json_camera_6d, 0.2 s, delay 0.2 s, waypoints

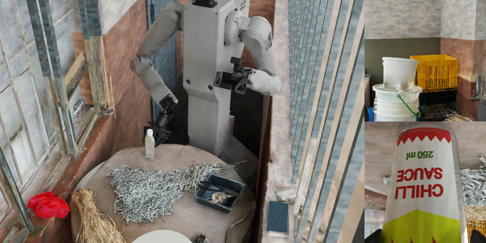R -157 104 2034, -46 88 -14, 80 34 -50, 69. L 175 -144 1677, -46 30 -84, -88 -27 39, 89. Camera 1336, 0 -83 -56
{"right": {"position": [-0.157, 0.104, 2.034], "rotation": [0.394, 0.336, 0.855, 0.798, 0.337, -0.500], "gripper": 0.069}, "left": {"position": [0.175, -0.144, 1.677], "rotation": [0.107, -0.917, -0.383, -0.880, -0.267, 0.393], "gripper": 0.089}}

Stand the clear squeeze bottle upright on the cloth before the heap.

{"right": {"position": [-0.157, 0.104, 2.035], "rotation": [0.402, 0.340, 0.850, 0.796, 0.329, -0.508], "gripper": 0.090}, "left": {"position": [0.175, -0.144, 1.677], "rotation": [0.104, -0.917, -0.385, -0.882, -0.264, 0.391], "gripper": 0.089}}
